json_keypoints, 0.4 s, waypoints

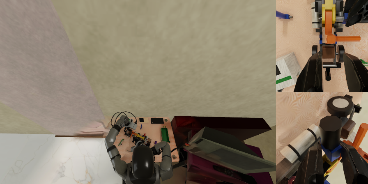R 269 64 61, 65 47 -59, 26 59 76, 21. L 324 102 143, -14 -32 -94, -92 39 0, 23. Camera -55 50 1145, 64 0 -77, 2 -100 2
{"right": {"points": [190.9, 7.5, 132.6, 263.6, 52.2, 45.9, 274.3, 76.5, 76.9]}, "left": {"points": [340.9, 140.5, 255.4, 304.3, 110.1, 143.2, 344.1, 93.2, 143.1]}}

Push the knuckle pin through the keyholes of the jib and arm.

{"right": {"points": [189.6, 6.3, 131.0, 260.5, 48.1, 40.1, 274.0, 78.3, 78.7]}, "left": {"points": [340.9, 140.5, 255.4, 303.8, 110.3, 143.2, 344.6, 93.0, 143.1]}}
